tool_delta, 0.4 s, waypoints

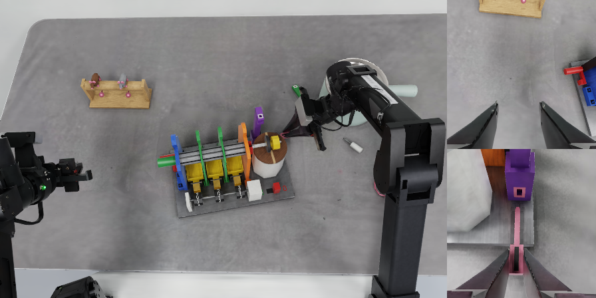R 143 831 421, -68 73 -12, -17 0 98, 11. L -325 652 259, 10 80 59, 99 -12 0, 33. Camera 866, -3 91 41, 100 3 0

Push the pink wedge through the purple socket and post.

R510501501500504500489 L500499499500500500501
